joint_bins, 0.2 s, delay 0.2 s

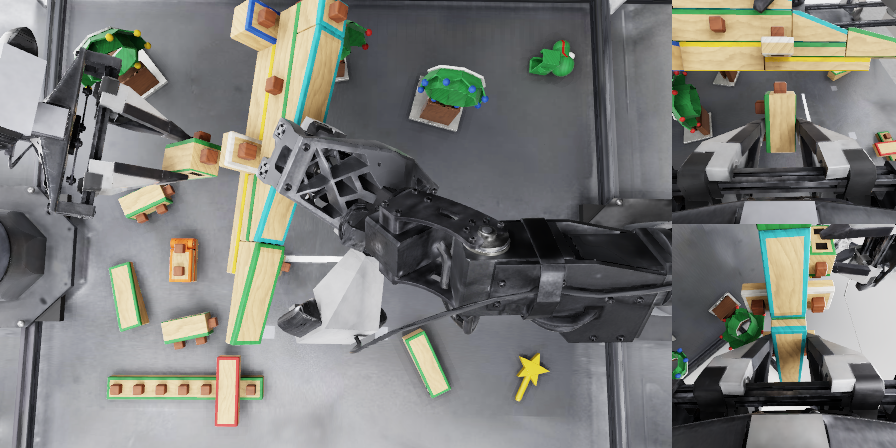R joints 2 1 2 -43 56 -56, 105 20 297, 53 54 -65, 8 73 67, 31. L joints 42 -31 50 -67 45 87, 101 147 241, -10 -87 -49, -99 10 2, 32. Camera -7 -11 712, 9 -1 -100, 2 -100 1

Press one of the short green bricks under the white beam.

128 128 128 127 128 129 0 126 130 125 130 127 124 0
